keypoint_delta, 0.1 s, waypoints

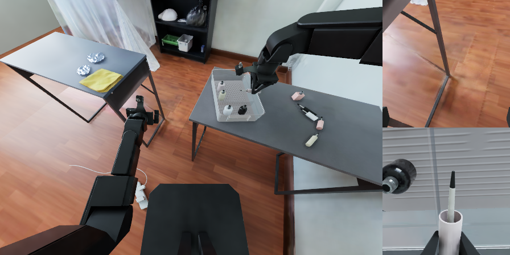R 260 356 383, 0 100 -2, 6 2 100, 15. L -233 511 393, -7 52 85, 99 13 0, 99. Base. Camera 439, 0 87 50, 100 -1 0

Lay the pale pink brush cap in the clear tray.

R478499509504502510498500499 B500500501
